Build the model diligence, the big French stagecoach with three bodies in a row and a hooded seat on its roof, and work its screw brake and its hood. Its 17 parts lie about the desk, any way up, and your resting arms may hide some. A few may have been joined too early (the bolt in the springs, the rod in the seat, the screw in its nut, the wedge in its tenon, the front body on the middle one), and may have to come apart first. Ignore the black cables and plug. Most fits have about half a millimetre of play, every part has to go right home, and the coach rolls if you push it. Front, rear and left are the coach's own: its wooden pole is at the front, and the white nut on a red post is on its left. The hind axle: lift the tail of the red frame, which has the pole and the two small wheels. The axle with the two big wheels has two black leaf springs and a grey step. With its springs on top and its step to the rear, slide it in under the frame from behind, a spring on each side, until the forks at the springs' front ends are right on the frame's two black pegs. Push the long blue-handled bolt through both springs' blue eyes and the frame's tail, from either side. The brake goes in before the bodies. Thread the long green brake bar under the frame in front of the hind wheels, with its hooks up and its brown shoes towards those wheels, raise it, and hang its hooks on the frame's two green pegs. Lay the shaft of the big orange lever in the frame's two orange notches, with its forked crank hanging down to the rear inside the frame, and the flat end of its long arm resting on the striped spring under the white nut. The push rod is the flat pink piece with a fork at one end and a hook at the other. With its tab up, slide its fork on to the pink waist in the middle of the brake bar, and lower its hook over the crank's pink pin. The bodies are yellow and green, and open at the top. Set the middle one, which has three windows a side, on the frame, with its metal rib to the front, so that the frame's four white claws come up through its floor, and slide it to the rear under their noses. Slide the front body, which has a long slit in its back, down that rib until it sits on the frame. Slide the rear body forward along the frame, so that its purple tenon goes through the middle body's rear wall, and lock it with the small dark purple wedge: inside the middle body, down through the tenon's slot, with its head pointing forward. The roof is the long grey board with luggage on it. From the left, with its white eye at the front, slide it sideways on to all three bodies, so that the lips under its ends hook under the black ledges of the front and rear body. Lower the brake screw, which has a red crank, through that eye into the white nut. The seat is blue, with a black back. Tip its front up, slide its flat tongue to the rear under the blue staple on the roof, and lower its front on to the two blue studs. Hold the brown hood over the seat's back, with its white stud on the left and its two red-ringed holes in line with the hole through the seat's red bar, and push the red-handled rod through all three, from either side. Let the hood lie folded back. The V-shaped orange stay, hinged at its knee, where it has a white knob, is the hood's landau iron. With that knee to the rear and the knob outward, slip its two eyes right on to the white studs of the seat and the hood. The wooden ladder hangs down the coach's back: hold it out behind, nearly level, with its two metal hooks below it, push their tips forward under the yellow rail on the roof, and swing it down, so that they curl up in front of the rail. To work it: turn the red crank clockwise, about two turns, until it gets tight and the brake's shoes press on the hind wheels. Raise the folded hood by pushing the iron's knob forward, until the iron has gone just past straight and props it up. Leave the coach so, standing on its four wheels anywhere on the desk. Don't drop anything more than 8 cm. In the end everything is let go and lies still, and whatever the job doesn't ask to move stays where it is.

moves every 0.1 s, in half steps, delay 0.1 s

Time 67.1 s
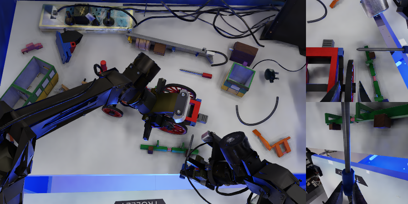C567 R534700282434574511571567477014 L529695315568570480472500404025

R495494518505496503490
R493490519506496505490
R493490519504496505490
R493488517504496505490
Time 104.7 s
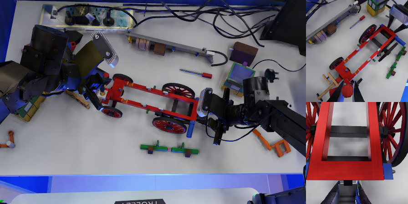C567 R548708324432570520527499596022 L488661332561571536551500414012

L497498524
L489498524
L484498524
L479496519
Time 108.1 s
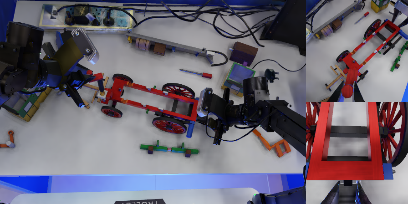C567 R548708324432570520527499596022 L478661333561571536551500414012

L499500503
hold
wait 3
L499500503500500500521
L499500503500500500521
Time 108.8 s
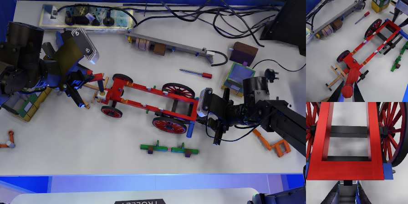C567 R548708324432570520527499596022 L477661333560571537552500415016

L502500499499502498515
L504498499
L504498499
L504498499
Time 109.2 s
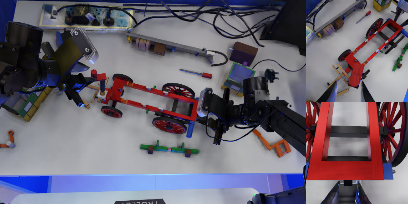C567 R548708324432570520527499596022 L477661334560571537552501415032

L504498499
L494488494
L482478489
L476472484
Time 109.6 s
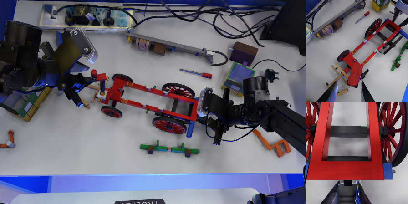C567 R548708324432570520527499596022 L476659333561571536552500414032

L478470482
L478472482
L478472482
L486484488
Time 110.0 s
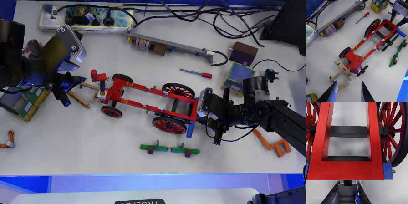C567 R548708324432570520527499596022 L471654330561570537552500414032

L496494493
L501500496
hold
hold
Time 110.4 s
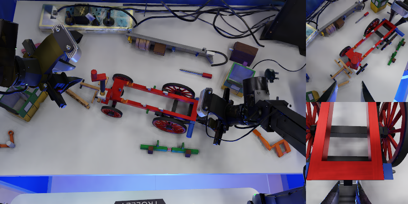C567 R548708324432570520527499596022 L471653330561570536551500414032

L504518501503512495505
L509540503505524490505
L508532506504518492500
L509526508506518492500
L509524508507520489500
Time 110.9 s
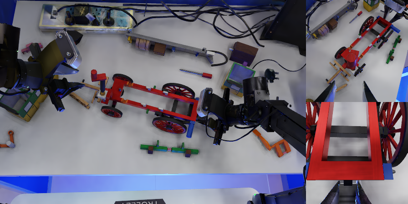C567 R548708324432570520527499596022 L472659330568566530541499409036

L508532506505520490500
L506518505504514492500
L506512505505512494500
L505516503505512494500
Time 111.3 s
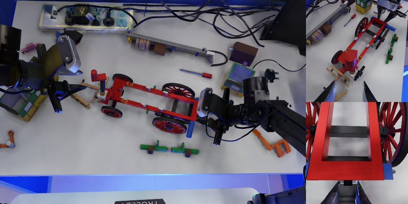C567 R548708324432570520527499596022 L473663331574563525532499405036

L505518503503510495500
L505516503503510495500
L505514503503510495500
L504516501502510493500
